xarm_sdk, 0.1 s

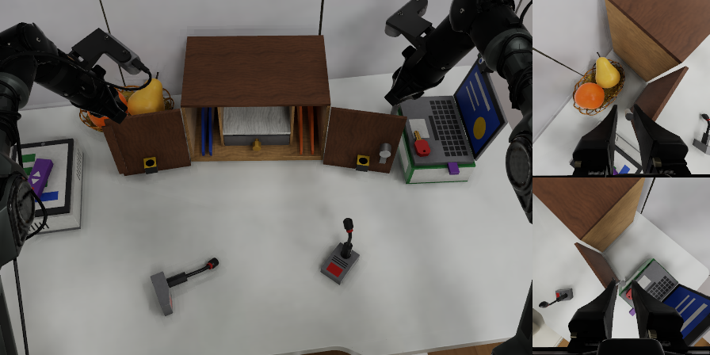R 472 -274 193, 27 21 -94, 62 -78 0, 24. L 539 204 161, 29 -37 -88, -79 -61 -1, 24. Camera -125 36 869, 56 -8 -83, -14 -99 0
right.set_servo_cartesian([471.7, -274.1, 192.8, 180.0, -19.9, 38.5])
right.set_gripper_position(203)
left.set_servo_cartesian([538.8, 204.4, 161.0, -179.6, -28.1, -52.3])
left.set_gripper_position(201)

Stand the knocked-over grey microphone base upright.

right.set_servo_cartesian([471.6, -274.1, 192.8, 180.0, -19.9, 38.5])
left.set_servo_cartesian([523.6, 197.0, 184.6, -179.2, -26.6, -53.4])
left.set_gripper_position(204)
